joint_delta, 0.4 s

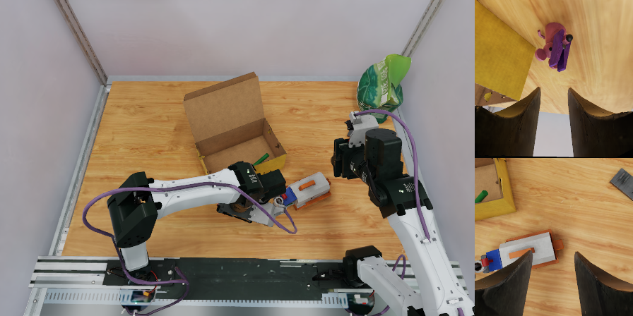R joints 11 48 55 -42 1 0, 257 -253 229, 80 16 -58, 19 -98 0, 49. L joints -66 104 81 -70 -16 40, 180 66 102, 22 15 -96, -94 30 -16, 29. Camera -162 10 956, 50 2 -87, 1 -100 -1

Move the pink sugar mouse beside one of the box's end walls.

R500498501499501502501 L568444460579585371501
